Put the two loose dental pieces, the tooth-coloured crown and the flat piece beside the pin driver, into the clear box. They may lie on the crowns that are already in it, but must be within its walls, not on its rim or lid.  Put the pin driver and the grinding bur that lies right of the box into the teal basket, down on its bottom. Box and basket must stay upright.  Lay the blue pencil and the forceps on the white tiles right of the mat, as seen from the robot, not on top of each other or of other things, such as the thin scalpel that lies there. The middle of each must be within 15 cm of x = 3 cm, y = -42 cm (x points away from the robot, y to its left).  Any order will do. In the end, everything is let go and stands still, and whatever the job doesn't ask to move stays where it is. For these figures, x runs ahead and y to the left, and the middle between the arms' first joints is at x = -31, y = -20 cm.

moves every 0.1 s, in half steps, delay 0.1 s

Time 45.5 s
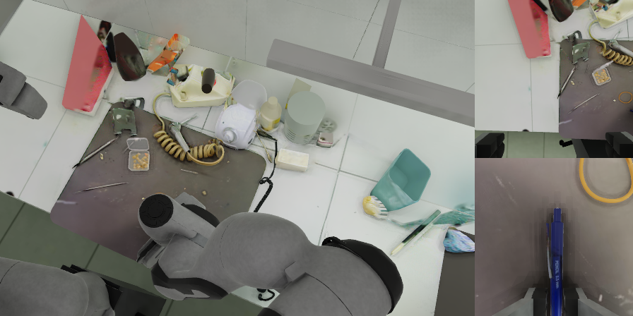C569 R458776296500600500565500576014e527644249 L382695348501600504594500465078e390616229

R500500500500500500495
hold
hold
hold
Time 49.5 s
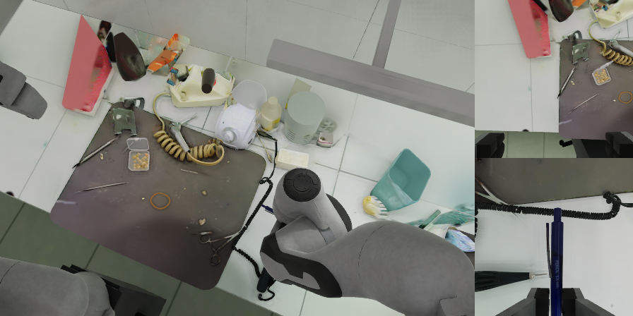C569 R530759305502600500545499589010e561622235 L382695348501600504594500465078e390616229

R585496509499488503500
R586498510499488503500
R588498510500488504500
R589502512500486504500
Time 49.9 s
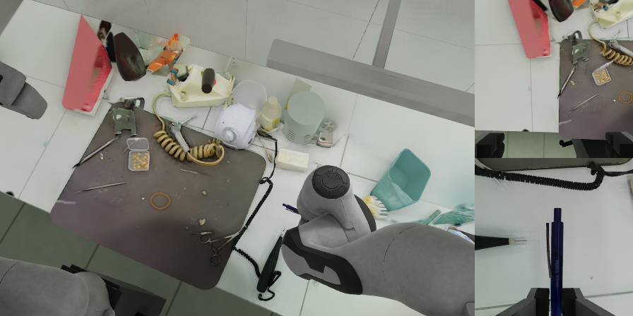C569 R544759306502600500541499591010e565622233 L382695348501600504594500465078e390616229

R591506513500486504500
R585522513500488504500
R576538512500488504500
R548538511498490505500
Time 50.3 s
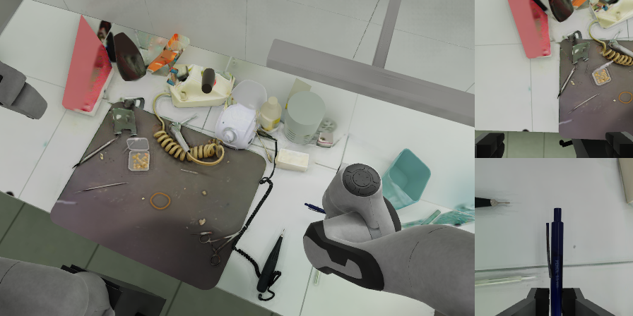C569 R558759308502600501537499593010e570622233 L382695348501600504594500465078e390616229

R528554510498490505500
R516560513500490504500
R514562518499490503500
R512558519499492503500
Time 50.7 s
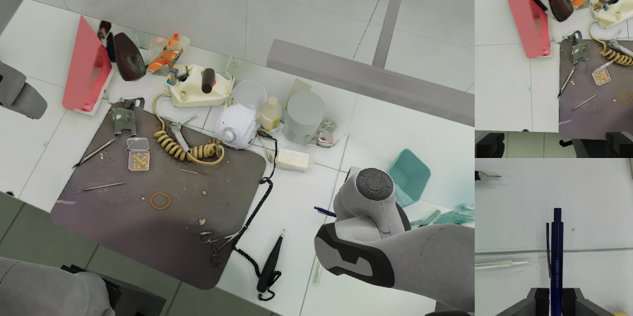C569 R563764307501600500535499594010e573624235 L382695348501600504594500465078e390616229

R506552521499494503500
R502546521499494503500
R500542522
R499538520
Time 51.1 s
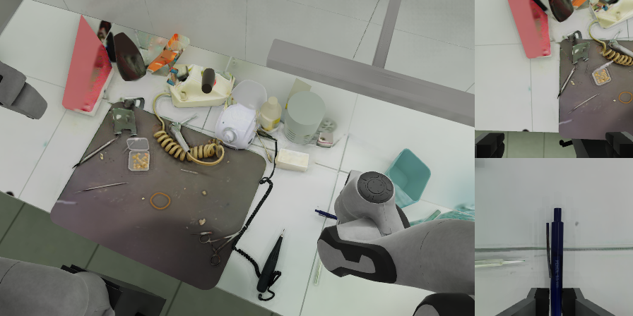C569 R564770307500600500533500594010e575628239 L382695348501600504594500465078e390616229

R499538520
R499538520
R501536519
R500530517500500500514
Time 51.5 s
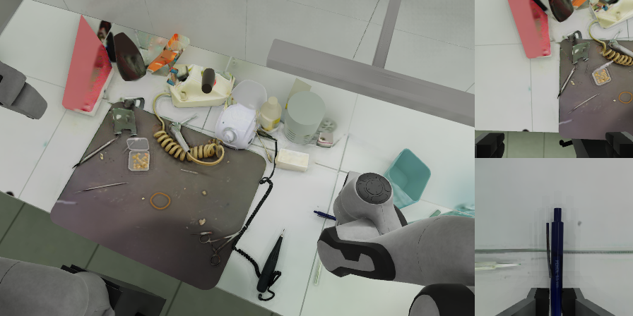C569 R564773307500600500532500595010e575630242 L382695348501600504594500465078e390616229

R500524517500500500514
R500518517500500500510
R499516518
R500516517
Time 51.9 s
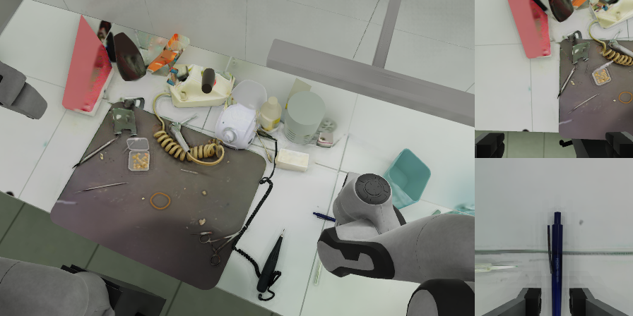C569 R564774307500600500532501595023e575631243 L382695348501600504594500465078e390616229

R500516517
R500516515
R500512511
R500508506
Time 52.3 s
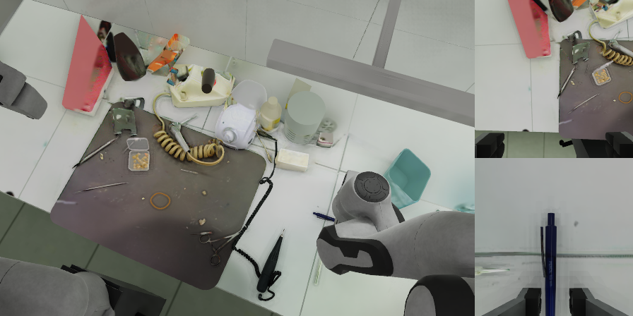C569 R564775309500600500532500595023e575632244 L382695348501600504594500465078e390616229

hold
hold
hold
hold
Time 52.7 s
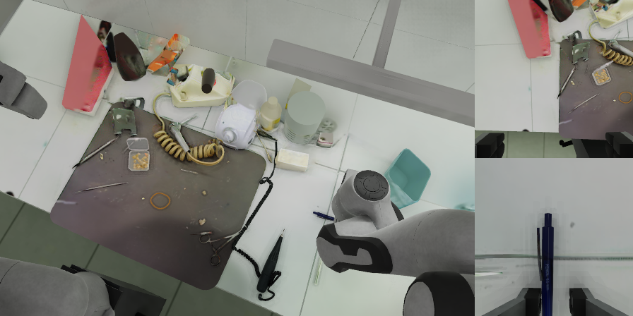C569 R564776309500600500532500595023e576632245 L382695348501600504594500465078e390616229

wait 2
R499480496
R499458496
R490432496500492500515
R482406492500486500515
R464398485497478499510
R448400473497472499500
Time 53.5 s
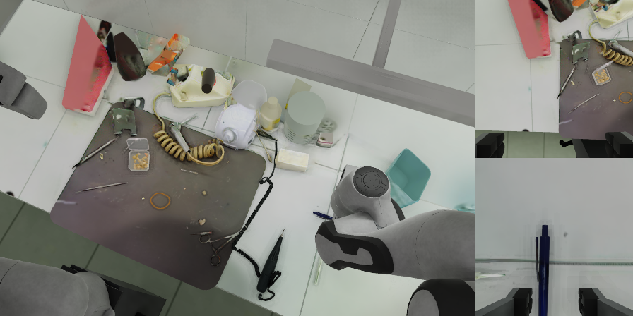C569 R562771311499600501529499596038e575630243 L382695348501600504594500465078e390616229

R432422465497468499500
R421442459495466498500
R417462456495466498500
R414476459495466498500
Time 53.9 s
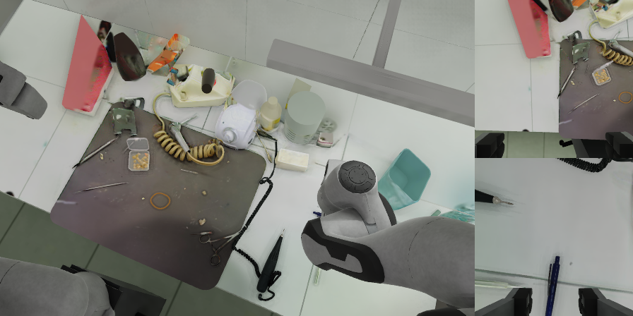C569 R552761311499600502515498599038e571625237 L382695348501600504594500465078e390616229

R413482462495466498500
R414484464495466498500
R415484465497466497500
R418486468496466495500
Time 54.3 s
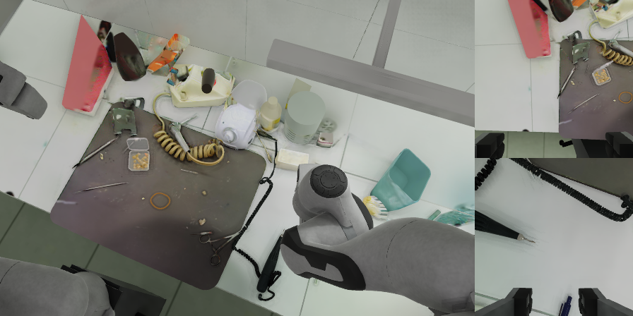C569 R535760307498600502499498600038e566624236 L382695348501600504594500465078e390616229

R418488468496464495500
R419488470496464495500
R417490475496464495500
R416490478496464495500
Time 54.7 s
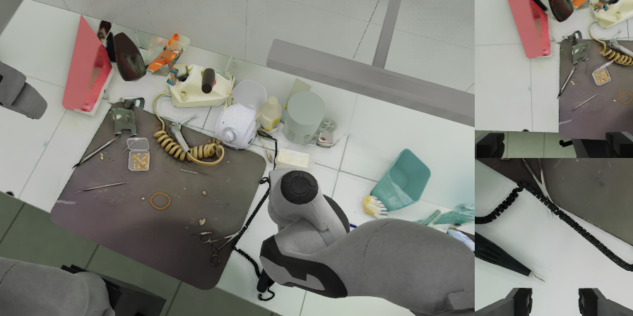C569 R523760304498600502486498599038e562624237 L382695348501600504594500465078e390616229

R415496482496464495500
R413502483497464497500
R442504489497474497500
R451514490495476498500
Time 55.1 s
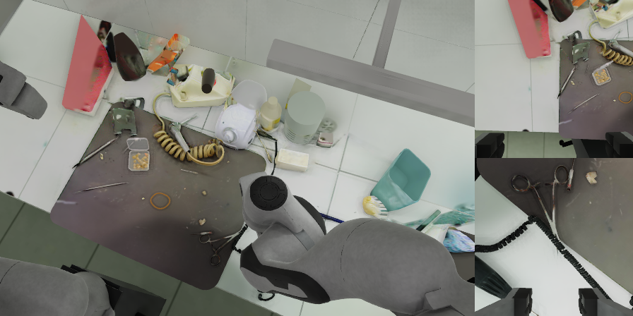C569 R508759301498600502470497595038e558625238 L382695348501600504594500465078e390616229

R458520493494478496500
R460524492494478496500
R470520495497482497500
R481524497497486497500
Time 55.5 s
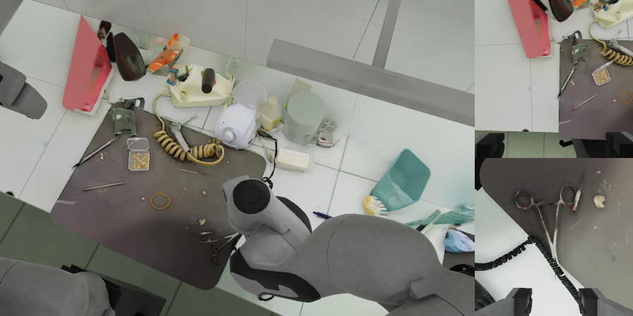C569 R503762300498600501462498593038e556627241 L382695348501600504594500465078e390616229

R494524500497488497500
R498524501497490497500
R498522501499492496500
R496520501499492498500
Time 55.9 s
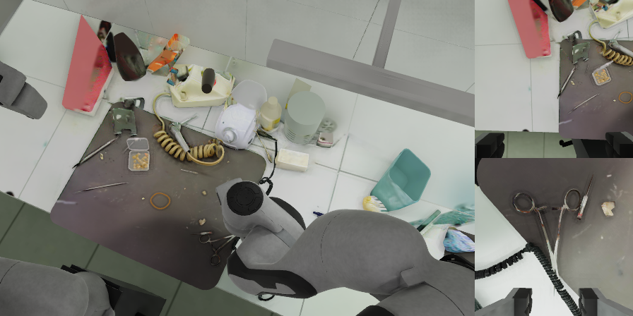C569 R501766300499600500458499591038e555630244 L382695348501600504594500465078e390616229

R496518501499492498500
R494518502500494500500
R494516502
R496510501
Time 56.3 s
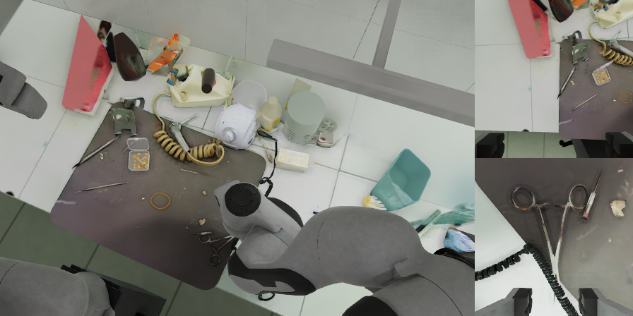C569 R500769299500600500455500589038e555632247 L382695348501600504594500465078e390616229

R496504501
R497498503
R499494503
R499494503
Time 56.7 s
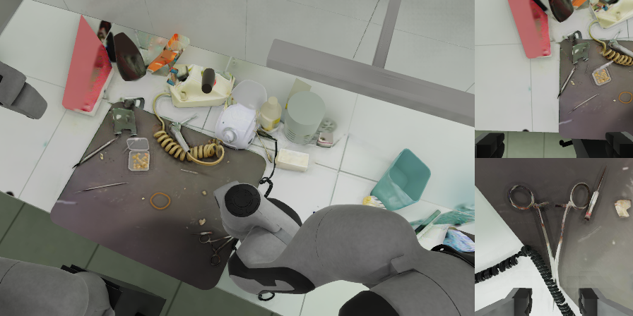C569 R500770299499600499455500589038e555633248 L382695348501600504594500465078e390616229

R501494502
R500496500
R500496500
R501496497
R501496497
R502496499
R502496499
R502496499
R502496499
R502496499
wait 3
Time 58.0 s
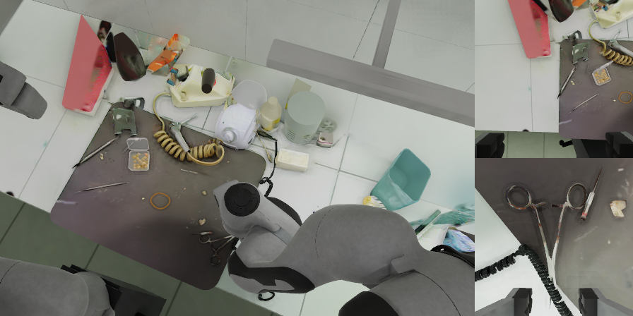C569 R500770300499600500455499589038e554633248 L382695348501600504594500465078e390616229

R500500496
R500500496
R500500496
R500500496
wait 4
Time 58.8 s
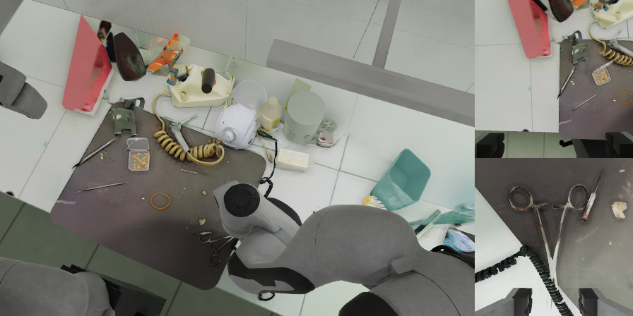C569 R500770300499600500454500589038e554633247 L382695348501600504594500465078e390616229

hold
R499510496499496498500
R496518495499492498500
R493526494500490500500
R492524497500492500500
R496530500
R497532503
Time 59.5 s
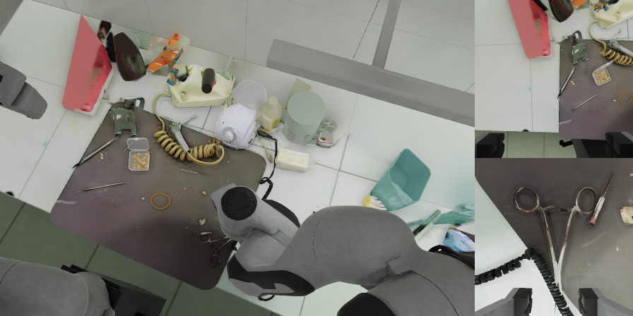C569 R499770298501600500451500587038e554633247 L382695348501600504594500465078e390616229

R498534505
R497532508
R493530509
R492528512
